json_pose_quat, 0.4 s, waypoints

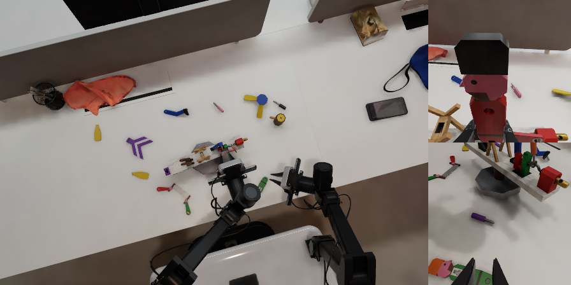R 291 -204 110, 44 78 -44, 87 -50 -1, 16. L 407 -48 189, 96 6 -26, 7 -100 1, 24. Camera 277 27 1353, 16 -4 -99, -26 -97 0
{"right": {"position": [0.291, -0.204, 0.110], "rotation": [0.269, -0.737, -0.421, -0.456], "gripper": 0.016}, "left": {"position": [0.407, -0.048, 0.189], "rotation": [0.016, -0.793, -0.030, -0.608], "gripper": 0.024}}

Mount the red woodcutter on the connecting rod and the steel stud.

{"right": {"position": [0.291, -0.203, 0.109], "rotation": [0.269, -0.737, -0.422, -0.456]}, "left": {"position": [0.409, -0.049, 0.187], "rotation": [0.033, -0.793, -0.046, -0.607], "gripper": 0.000}}
